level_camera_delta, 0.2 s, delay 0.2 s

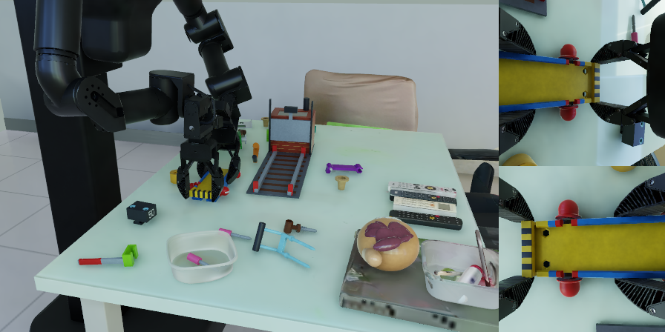R -131 533 1118, -1 100 -4, 96 0 -26, 68. L -100 537 1241, -18 71 -68, -97 -1 25, 68. Camera 556, 0 37 93, 100 0 0

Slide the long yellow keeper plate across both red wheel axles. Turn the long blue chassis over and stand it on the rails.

R500500504500500501459 L499498497500500500459
